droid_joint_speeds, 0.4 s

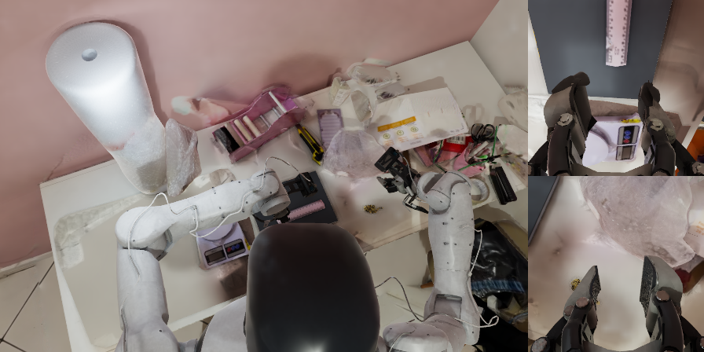R joints -65 -50 91 -87 -45 -47 65, 508 -349 133, 52 41 -75, 71 -70 10, 41. L joints 11 -74 -3 -86 19 4 -72, 402 -26 114, 9 -19 -98, -91 -40 -1, 45. Camera 52 47 1295, 37 -2 -93, -2 -100 1

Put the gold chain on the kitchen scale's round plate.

[0.09, 0.23, -0.26, 0.10, 0.10, -0.23, -0.04, 0.66, -0.11, 0.42, 0.07, -0.46, -0.12, 0.15, 0.06, 0.62]
